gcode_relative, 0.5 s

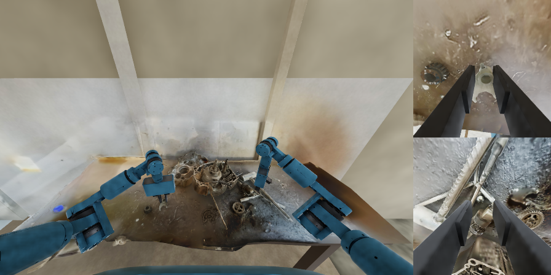R 563 -291 84, 1 1 -100, -88 47 -1, 27. L 503 239 49, -1 0 -100, 18 -98 0, 22. Base. Camera 53 2 697, 87 0 -49, 0 -100 0

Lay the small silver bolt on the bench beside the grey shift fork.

T1 G91 G1 X3.0 Y0.8 Z-7.4 A-0.3 B0.3 C-19.8 S2.2
T2 G91 G1 X0.2 Y-0.3 Z-9.4 A0.0 B0.0 C0.0 S14.5
